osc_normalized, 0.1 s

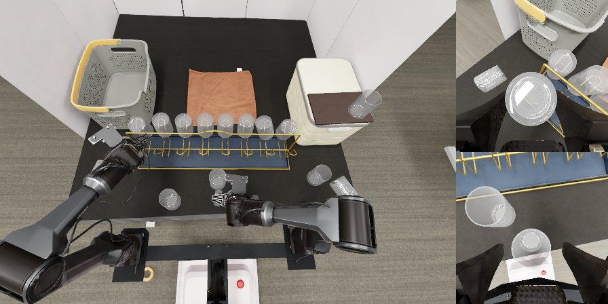R 142 -69 101, 33 -8 -94, -20 -98 2, 97. L 309 306 202, 50 37 -78, 63 -77 4, 67. Camera 0 0 850, 40 -6 -92, -5 -100 4

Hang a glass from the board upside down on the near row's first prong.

[-0.002, 0.005, -0.038, 0.000, 0.000, 0.000, -0.96, 0.008, 0.003, -0.052, 0.004, 0.002, -0.006, -0.12]
